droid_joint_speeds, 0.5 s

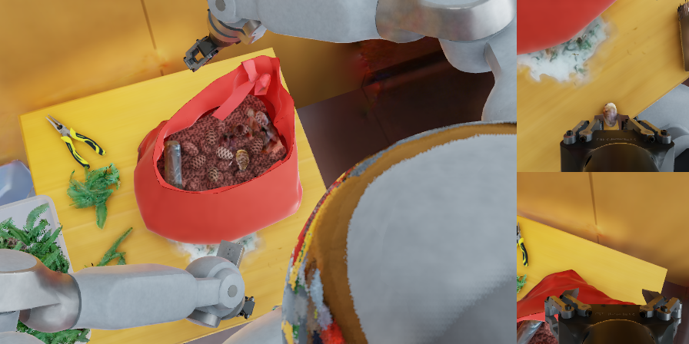R joints 7 78 -80 50 118 -40 25, 659 -67 242, 30 10 -95, 30 -95 0, 97. L joints 22 -67 90 -81 -104 20 -34, 229 44 17, 3 -13 -99, -60 -79 9, 22. Camera 10 80 1289, 35 -13 -93, -34 -94 0

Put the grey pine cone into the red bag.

[0.00, 0.00, 0.00, 0.00, 0.00, 0.00, 0.00, 0.04, -0.06, 0.07, -0.01, -0.17, -0.03, 0.01, -0.10, 0.90]
